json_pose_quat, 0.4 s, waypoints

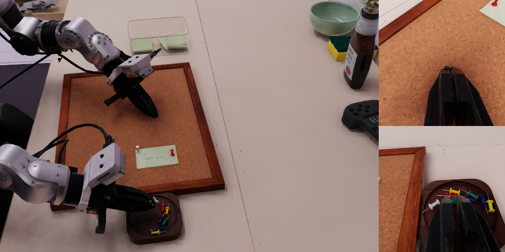R 357 -282 38, 91 4 -41, 4 -100 -2, 6. L 368 -32 23, 60 -53 -59, -67 -74 -1, 0. Camera 396 -746 592, 5 76 -65, 100 -8 -1
{"right": {"position": [0.357, -0.282, 0.038], "rotation": [0.020, -0.839, -0.010, -0.543], "gripper": 0.006}, "left": {"position": [0.368, -0.032, 0.023], "rotation": [0.157, 0.832, -0.321, 0.423], "gripper": 0.000}}

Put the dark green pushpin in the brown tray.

{"right": {"position": [0.355, -0.285, 0.038], "rotation": [0.014, -0.840, -0.011, -0.542], "gripper": 0.000}, "left": {"position": [0.364, -0.030, 0.016], "rotation": [0.155, 0.839, -0.323, 0.410]}}
